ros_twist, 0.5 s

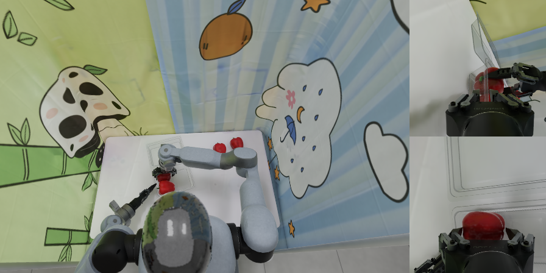R 384 160 44, -3 21 -98, 13 -97 -21, 87. L 332 209 55, 74 -58 -35, 11 -41 91, 21. Camera -44 -47 1294, 48 -3 -88, -5 -100 0

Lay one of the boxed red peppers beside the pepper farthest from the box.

right_twist: {linear: {x: 0.000, y: 0.002, z: 0.002}, angular: {x: 0.00, y: 0.00, z: 0.00}}
right_gripper: {position: 0.050}
left_twist: {linear: {x: 0.000, y: 0.000, z: 0.002}, angular: {x: 0.00, y: -0.01, z: 0.00}}
left_gripper: {position: 0.000}
